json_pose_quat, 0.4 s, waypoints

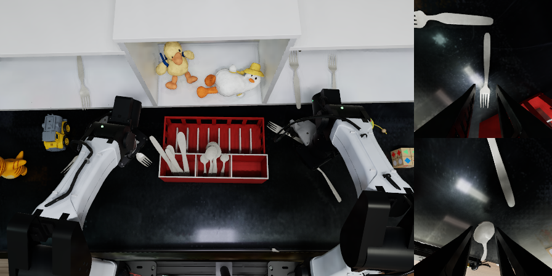R 302 -282 54, -15 -9 -98, 53 -85 0, 34. L 341 236 53, 17 20 -97, 79 -61 1, 33. Camera 147 -3 848, 27 2 -96, 0 -100 -2
{"right": {"position": [0.302, -0.282, 0.054], "rotation": [0.022, 0.958, 0.272, -0.085], "gripper": 0.034}, "left": {"position": [0.341, 0.236, 0.053], "rotation": [0.054, -0.890, -0.437, -0.119], "gripper": 0.033}}

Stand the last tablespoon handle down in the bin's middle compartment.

{"right": {"position": [0.308, -0.192, 0.138], "rotation": [0.165, 0.935, 0.311, 0.048], "gripper": 0.030}, "left": {"rotation": [0.053, -0.890, -0.437, -0.119], "gripper": 0.032}}
